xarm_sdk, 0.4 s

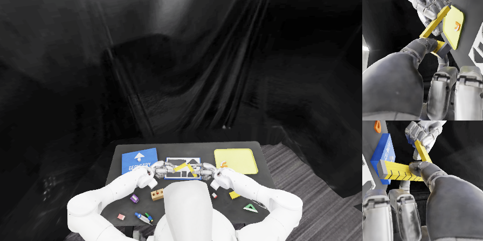R 440 -46 184, -11 99 -9, -75 -2 66, 8, tips -40 -88 193, -40 -102 194, -22 -77 99, -3 -78 93, 16 -85 82. L 447 65 207, -19 -94 -28, 75 4 -66, 9, tips -44 83 193, -45 99 191, -28 75 100, -8 77 94, 9 86 86. Camera -46 25 1231, 66 -2 -75, -7 -100 -3
right.set_servo_cartesian([439.9, -45.9, 183.9, 97.5, 48.1, -168.1])
right.set_gripper_position(75)
right.move_thumb(-39.5, -87.9, 193.4)
right.move_index(-39.5, -102.1, 193.5)
right.move_middle(-22.3, -77.0, 98.6)
right.move_ring(-2.7, -78.2, 93.2)
right.move_little(15.9, -85.1, 82.5)
left.set_servo_cartesian([447.5, 64.6, 207.2, -112.9, 44.3, 151.9])
left.set_gripper_position(77)
left.move_thumb(-43.7, 82.6, 192.8)
left.move_index(-45.0, 98.9, 191.5)
left.move_middle(-27.5, 74.8, 99.9)
left.move_ring(-7.7, 76.6, 94.0)
left.move_little(9.4, 86.0, 86.1)

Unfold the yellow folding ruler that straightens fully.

right.set_servo_cartesian([450.8, -52.9, 189.8, 116.2, 49.6, -145.6])
right.set_gripper_position(0)
right.move_thumb(-39.7, -87.7, 193.6)
right.move_index(-39.5, -102.0, 193.5)
left.set_servo_cartesian([465.5, 72.3, 219.6, -129.9, 41.2, 131.1])
left.set_gripper_position(0)
left.move_thumb(-43.7, 82.4, 192.9)
left.move_index(-44.9, 98.7, 191.4)
left.move_ring(-7.7, 76.6, 94.1)
